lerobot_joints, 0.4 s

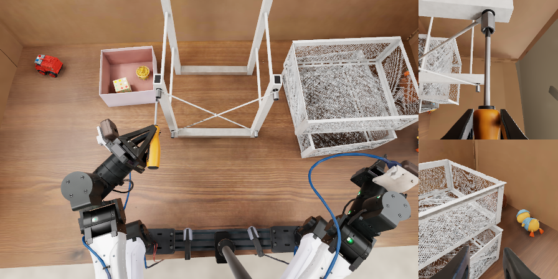R joints -44 14 24 -20 -4 -1, 175 -405 256, 75 -64 -18, -65 -76 0, 27. L joints 16 33 25 17 60 -102, 238 168 333, 71 -70 9, -1 12 99, 21. Camera 19 47 893, 33 -1 -94, -2 -100 0
{"right_j1.pos": -43.7, "right_j2.pos": 14.4, "right_j3.pos": 24.1, "right_j4.pos": -19.8, "right_j5.pos": -3.8, "right_j6.pos": -1.0, "right_grip.pos": 29, "left_j1.pos": 15.8, "left_j2.pos": 33.2, "left_j3.pos": 25.4, "left_j4.pos": 17.2, "left_j5.pos": 60.4, "left_j6.pos": -102.3, "left_grip.pos": 22}

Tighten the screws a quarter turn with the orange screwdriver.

{"right_j1.pos": -43.7, "right_j2.pos": 14.4, "right_j3.pos": 24.1, "right_j4.pos": -19.8, "right_j5.pos": -3.8, "right_j6.pos": -1.0, "right_grip.pos": 29, "left_j1.pos": 15.3, "left_j2.pos": 34.8, "left_j3.pos": 25.8, "left_j4.pos": 18.1, "left_j5.pos": 60.1, "left_j6.pos": -102.1, "left_grip.pos": 0}
